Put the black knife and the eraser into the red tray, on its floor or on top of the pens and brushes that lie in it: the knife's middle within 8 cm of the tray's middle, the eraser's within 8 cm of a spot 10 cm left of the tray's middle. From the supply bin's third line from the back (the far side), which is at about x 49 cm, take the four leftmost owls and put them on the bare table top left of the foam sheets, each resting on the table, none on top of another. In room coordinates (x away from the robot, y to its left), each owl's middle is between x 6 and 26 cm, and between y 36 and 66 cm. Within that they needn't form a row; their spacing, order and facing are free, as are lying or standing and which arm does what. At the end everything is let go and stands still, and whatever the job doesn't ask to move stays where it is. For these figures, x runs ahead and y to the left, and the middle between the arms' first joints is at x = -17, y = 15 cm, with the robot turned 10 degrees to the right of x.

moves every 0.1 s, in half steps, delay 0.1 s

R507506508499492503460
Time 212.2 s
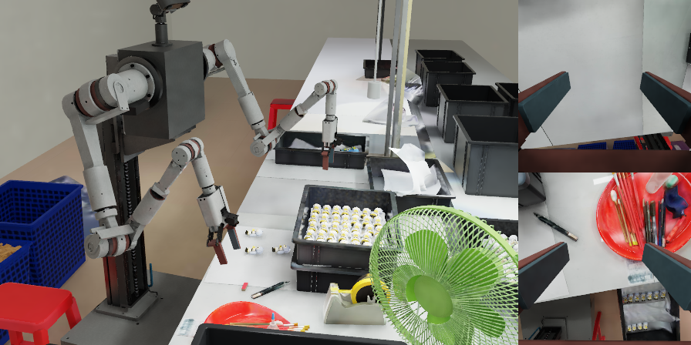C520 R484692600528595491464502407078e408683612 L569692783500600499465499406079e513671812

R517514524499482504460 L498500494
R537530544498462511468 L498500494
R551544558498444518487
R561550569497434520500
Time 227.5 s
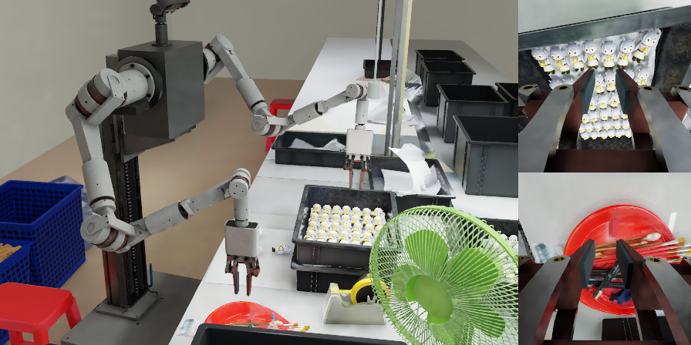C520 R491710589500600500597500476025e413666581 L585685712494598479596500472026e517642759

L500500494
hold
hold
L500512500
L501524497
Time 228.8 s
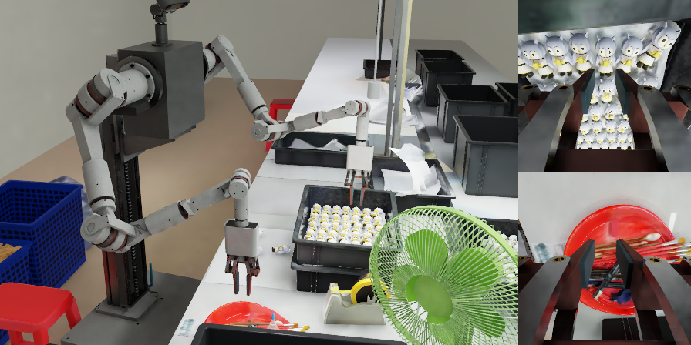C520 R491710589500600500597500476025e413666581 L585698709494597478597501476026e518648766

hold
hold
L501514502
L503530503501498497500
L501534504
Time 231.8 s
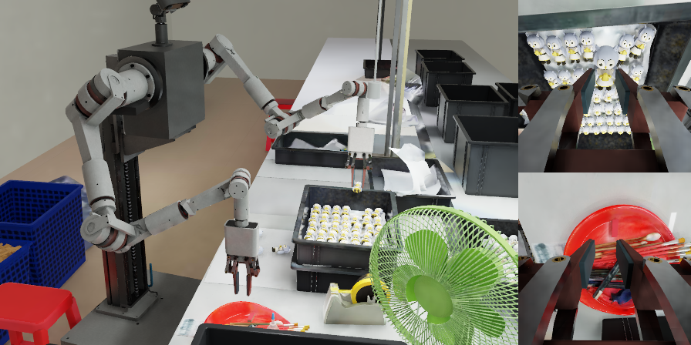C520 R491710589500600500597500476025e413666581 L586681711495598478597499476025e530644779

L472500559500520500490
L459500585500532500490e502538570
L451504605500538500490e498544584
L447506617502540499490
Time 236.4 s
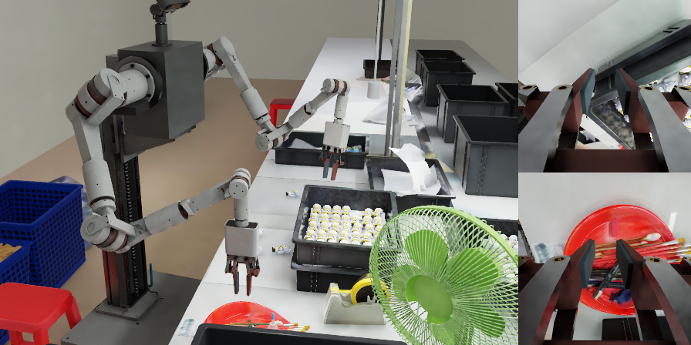C520 R491710589500600500597500476025e413666581 L566686736486598483579501438026e521659789

L547502370498466501500
L545518373500464500500
L546528375500464500500e518444451
L536538393500470500500e522450467
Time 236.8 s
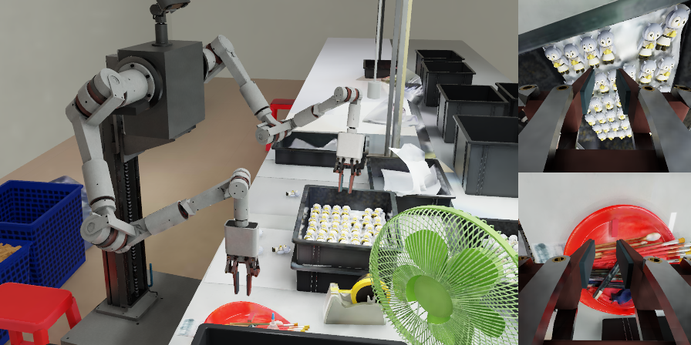C520 R491710589500600500597500476025e413666581 L577688708491597479593500462026e523649773

L534542417502474499500
L517540453502486499500
L503536484
L501522496e512498517
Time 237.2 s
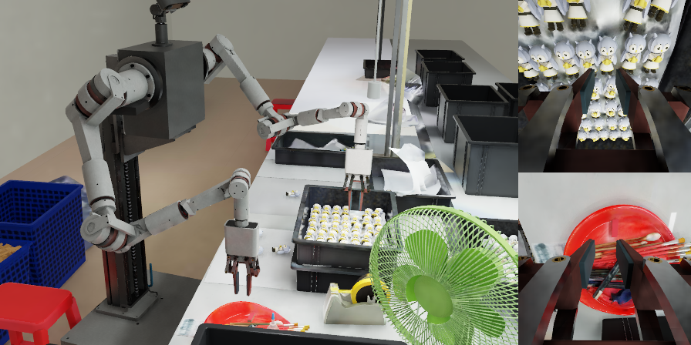C520 R491710589500600500597500476025e413666581 L582696693495597478597500477026e525642768

L498506501e515496518
L502500506
hold
hold
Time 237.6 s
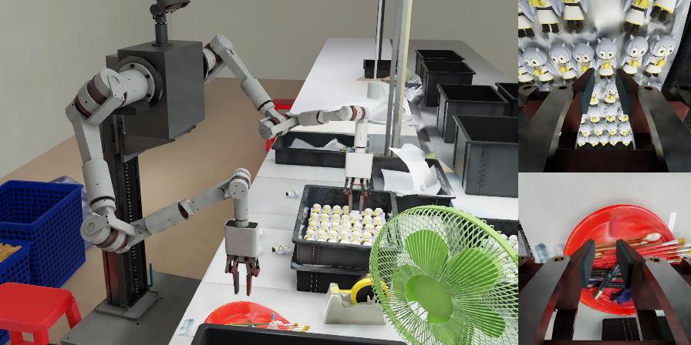C520 R491710589500600500597500476025e413666581 L582699693495598479597500477026e526642770

hold
L501512497
L502524495499500503500
L499528498
L500528500e512502521
L500522500e517500524
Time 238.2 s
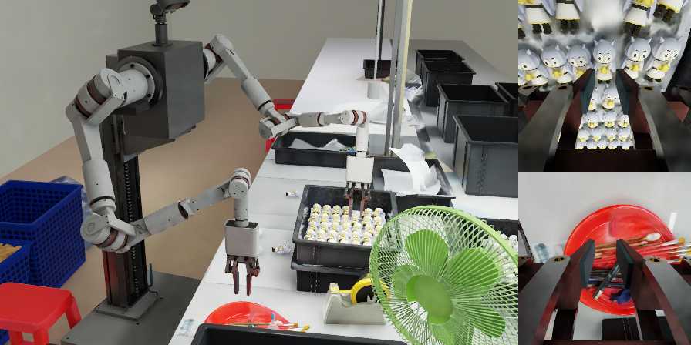C520 R491710589500600500597500476025e413666581 L583703692494597478597501477026e527642770

L503518508
L501510502
L500506500
L500504500500500500484e509498514
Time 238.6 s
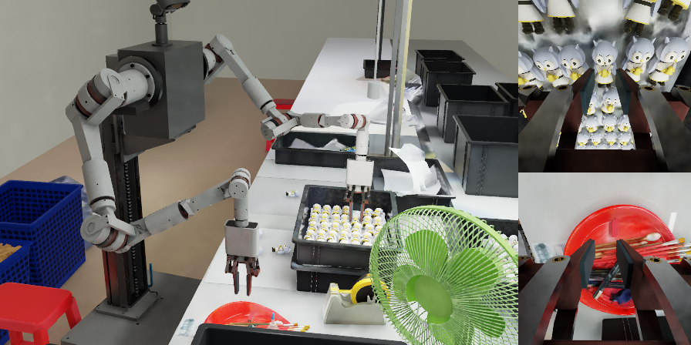C520 R491710589500600500597500476025e413666581 L583705692494597478597501477026e528642773

L500502500500500500484e509498514
L501502504502500499487
L500500500500500500487
L500500500500500500487
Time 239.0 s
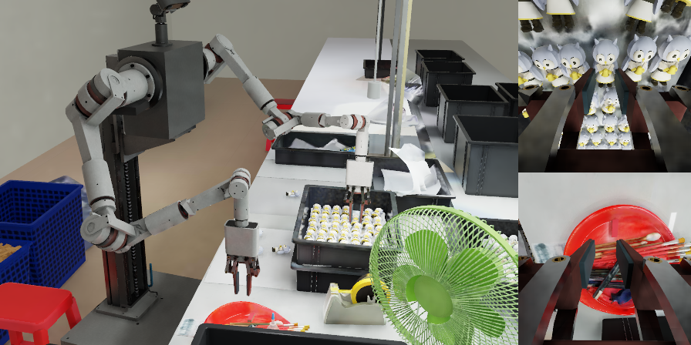C520 R491710589500600500597500476025e413666581 L583706692494597478597501477024e530641774

L500488500
L498474501
L500450500
L502432499e522474509
L503444497e524474513
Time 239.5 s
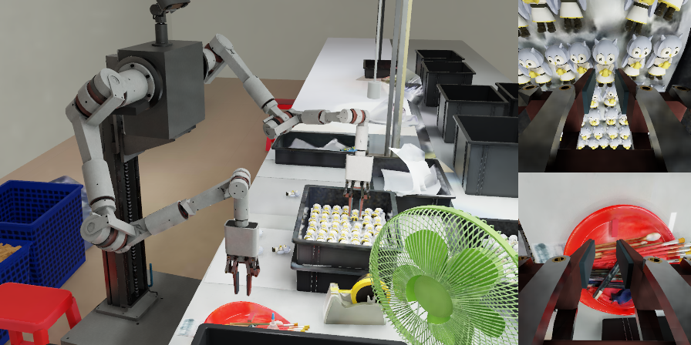C520 R491710589500600500597500476025e413666581 L582699693494597479597501477024e531639774

L504462501
L503480501
L500496500
hold
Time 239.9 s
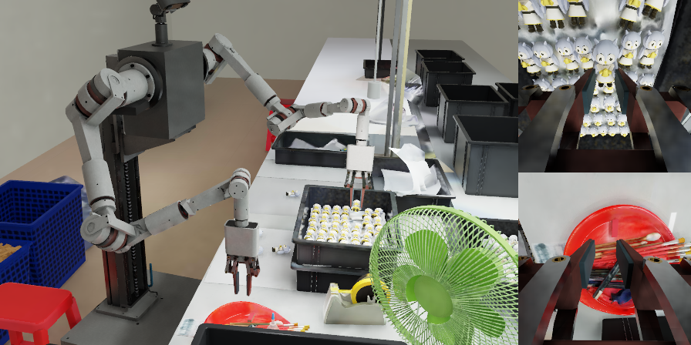C520 R491710589500600500597500476025e413666581 L583692693494597478597501477024e534636775

hold
L494492513500504500490
L488484526500510500490
L476470558500522500490
L462458584500532500490
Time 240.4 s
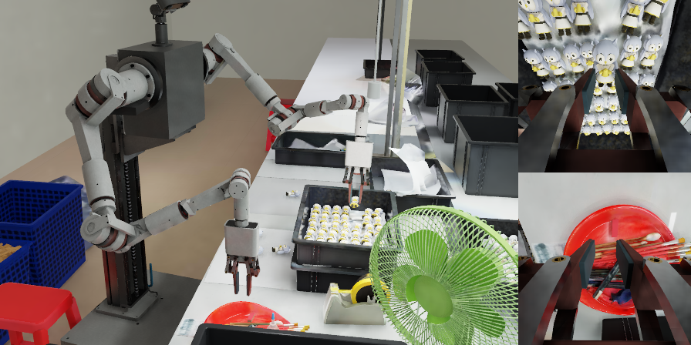C520 R491710589500600500597500476025e413666581 L580689697493597479596501471024e534638779

L455462604499538498490
L449468617497542499490
L447484624500542500490
L446496626500542500490
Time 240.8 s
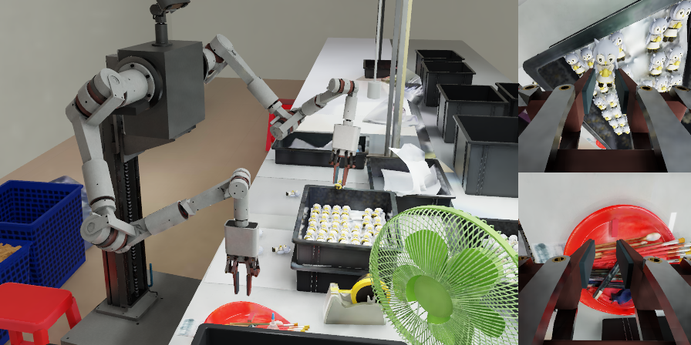C520 R491710589500600500597500476025e413666581 L570681719487597482583500444024e535645795

L445510624500542500490
L445522624500542500490
L446540622500542500490
L449556618500540500490
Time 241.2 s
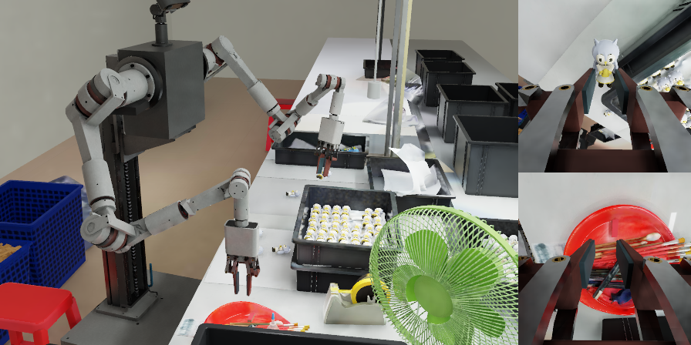C520 R491710589500600500597500476025e413666581 L558684745481597486560500420024e532653816

L450566614502540499490e451540599
L449570612502542499490e444536599
L449570610500542500490
L448570615501540502490
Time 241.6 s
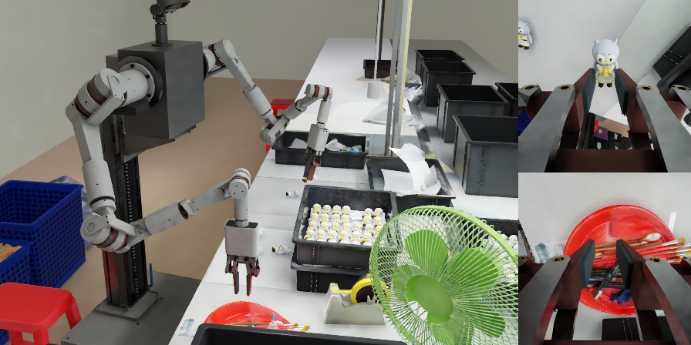C520 R491710589500600500597500476025e413666581 L547697769479597493530500405024e523660838

L448570615503540501490
L447570613502542499490
L456574595503534501490
L462578578503524501490e439500567
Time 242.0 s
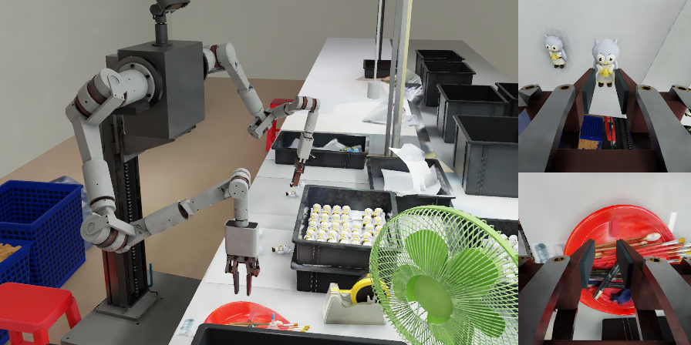C520 R491710589500600500597500476025e413666581 L537712791477597500500499400024e511660860

L476570545501512502490e451510535
L486562520
L495542504
L495528504
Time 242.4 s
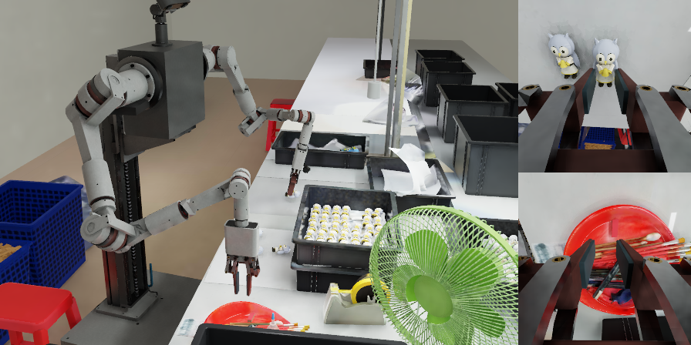C520 R491710589500600500597500476025e413666581 L533725800477597502492500400024e502661868

L498514501500500500514
L498504501500500500512
L500500500500500500510
hold
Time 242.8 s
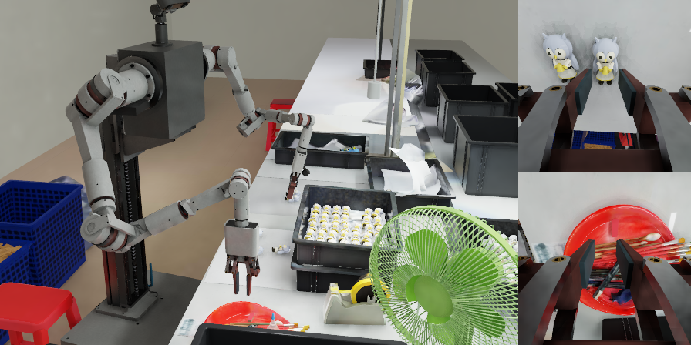C520 R491710589500600500597500476025e413666581 L533728800477597502492500400033e501662868

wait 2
L500486500500496500500
L502472499500492500500
L510444481499484498500
L519422465499478498500
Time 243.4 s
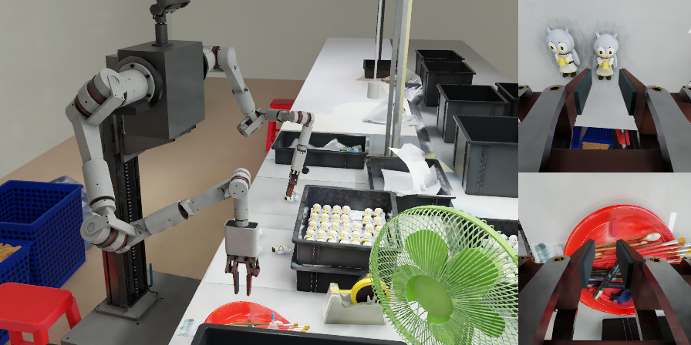C520 R491710589500600500597500476025e413666581 L533724799477597501497501400034e502662866

L532422429497474499491
L540430400497470499491
L543432389497470499493
L543432389499470498500e554510378
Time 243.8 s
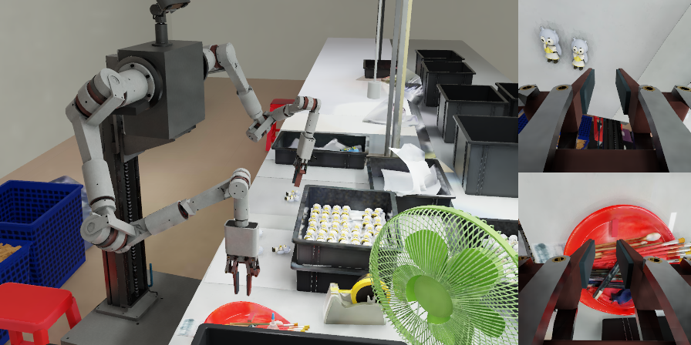C520 R491710589500600500597500476025e413666581 L540708784478597496519500402026e512663852

L544432388499470498500e549502376
L543432384497472499500
L542434387497472499500
L542436387497470499500
